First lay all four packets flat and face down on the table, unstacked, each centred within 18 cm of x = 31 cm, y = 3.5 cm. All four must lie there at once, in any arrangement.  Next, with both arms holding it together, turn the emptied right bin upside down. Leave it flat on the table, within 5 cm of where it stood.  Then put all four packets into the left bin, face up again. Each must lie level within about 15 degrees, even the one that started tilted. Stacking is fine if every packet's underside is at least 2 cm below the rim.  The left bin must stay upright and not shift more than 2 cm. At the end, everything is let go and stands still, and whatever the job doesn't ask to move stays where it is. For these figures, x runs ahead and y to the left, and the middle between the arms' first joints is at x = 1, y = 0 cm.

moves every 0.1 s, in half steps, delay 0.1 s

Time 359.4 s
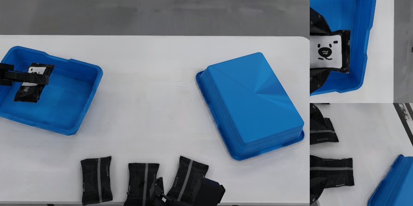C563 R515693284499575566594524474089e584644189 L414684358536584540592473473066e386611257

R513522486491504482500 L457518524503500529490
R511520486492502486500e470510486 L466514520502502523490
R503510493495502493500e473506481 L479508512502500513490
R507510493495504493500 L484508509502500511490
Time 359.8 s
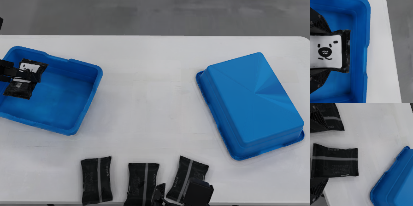C563 R517696282507578563595514472089e580646190 L407687362523588542595488473066e389610260

R509512494496502491500 L480510508502500513490
R507510495498502491500 L482508509502500513490
R505508495497502493500e473504481 L484506509502500511490
R503508493497500495500e470502476 L484506507500500508490
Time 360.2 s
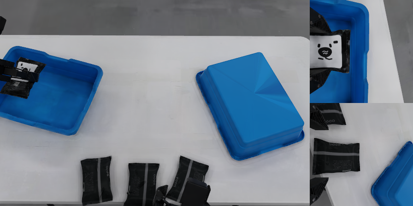C563 R519698281513578561595507470089e577647188 L404689364516589543596496472066e390610261

R505508493497502495500 L484506507500500508490
R505506495497502495500 L486506508500500508490
R505508495497502495500 L488506508500500508490
R503504496e484502489 L491502504
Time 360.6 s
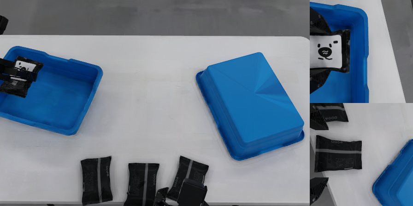C563 R520700280516579559595504469089e573648186 L401690365511590543596501472066e391610262

Re486500489 L496500501
L496500499
hold
hold
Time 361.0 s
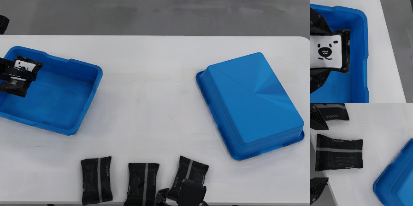C563 R521700280517579559595503469089e571648186 L401690365510589543596502472066e391610262

L496500499
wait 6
R502508511490500500500 L498530498
R504516519482500501500 L498556498
R508508524490502500500 L503554493
R508514522 L505544495
R505526517e487504506 L502538500
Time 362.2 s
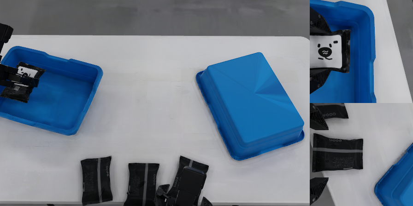C563 R521702283516584552595501469089e569650189 L400698365510589544596503473066e393613262

R507528518e489504506 L505540495
R506522511496502499500 L505532497
R506518511 L504526499
R504516511 L504522499
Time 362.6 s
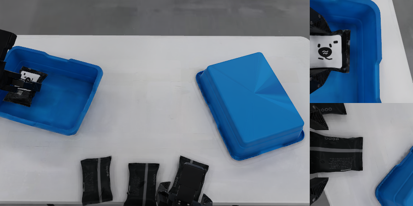C563 R522707286517584551595500468089e567651190 L399705365510589544596503473066e395615263

R504516509 L506518499
R504514509 L506516499
R504514509 L506516499
R504514509 L504518499
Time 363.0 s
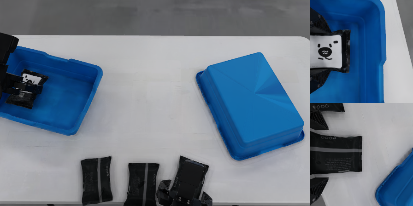C563 R522710287517585551595500468089e567651192 L400708364510589544596503473066e396616263

R503510507 L504514501
R503504505 L506508501
Re509500506 L506502501
L506500501
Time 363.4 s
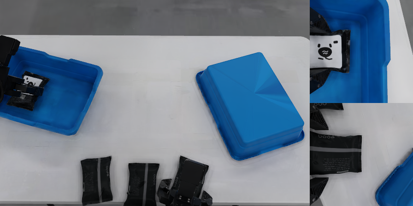C563 R523711288517584551595501468089e567651192 L400710364510590543596503473066e397616263

L506500501
R498504498 L504500501
L504500503
hold
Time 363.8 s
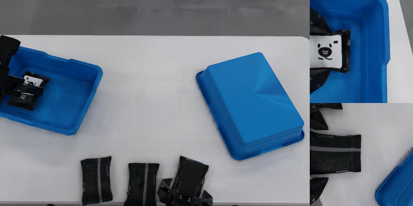C563 R523711288517585551595500468089e568651193 L400710364510590543596502472066e397616263

hold
hold
hold
R500500500500500500460 L500500500500500500527
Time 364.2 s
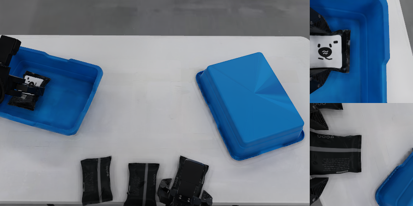C563 R523711288517584551595500468089e568651193 L400710364510590543596502472066e397617263

R500500500500500500460 L500500500500500500527
R500500500500500500460 L500500500500500500524
R500500500500500500460 L500500500500500500510
R500500500500500500460
